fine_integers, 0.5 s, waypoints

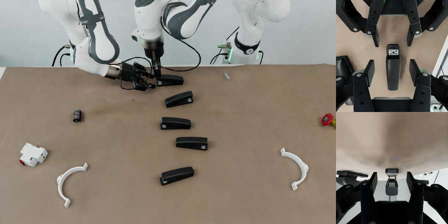R 255 -65 23, -7 84 -53, -100 -8 0, 58. L 255 -42 76, -1 10 -100, -100 -8 0, 58. Camera 1038 -34 891, -58 3 -81, 3 100 2
25481,-6463,2277,-16866,15546,9309,5804,25511,-4159,7560,-22555,20875,1122,5830

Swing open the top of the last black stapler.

25552,-5749,2365,-16844,15528,9276,5829,25445,-3920,6880,-22538,20884,1173,5770
